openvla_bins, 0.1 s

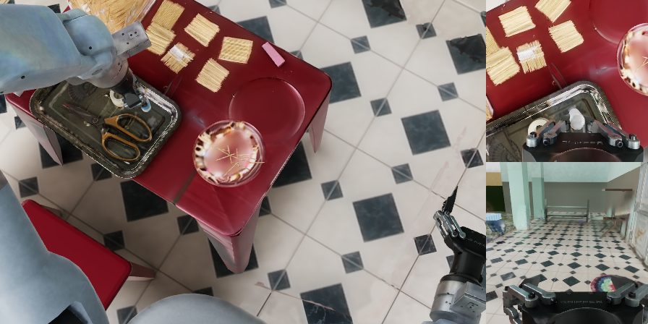R 432 64 1076, 40 -78 47, 91 39 -13, 103. L -200 -122 1206, 16 20 97, 47 85 -25, 18. Camera 1210, 0 -27 -96

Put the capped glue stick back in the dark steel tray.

128 128 128 128 128 128 255 127 130 134 128 128 128 14
